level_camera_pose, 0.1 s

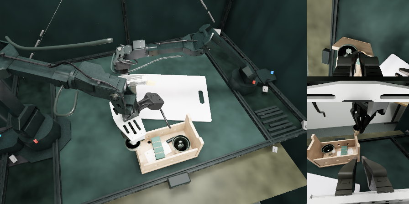R -82 551 396, 19 32 -93, -98 0 -20, 13. L -70 538 266, 4 100 -6, -51 8 86, 3. Camera 705, 0 81 59, 100 -1 0
R480638349519532407402500480013 L482635317504600494449508586003

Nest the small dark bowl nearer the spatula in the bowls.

R479638349519532407402500480013 L493635320506600492449510585000
